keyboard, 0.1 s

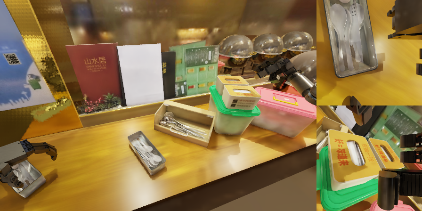R 542 291 694, -68 59 43, -62 -16 -77, 69, tips -59 -53 145, -78 -131 143, -55 -152 142, -6 -90 62. L -556 586 332, 8 98 -19, 21 16 96, 121, tips -61 50 146, -90 184 128, -69 212 123, -11 105 32. Base. Camera 706, 0 58 81, 100 0 0

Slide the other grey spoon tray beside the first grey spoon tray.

R> z3 L> d26 r2 w6 e1 z3
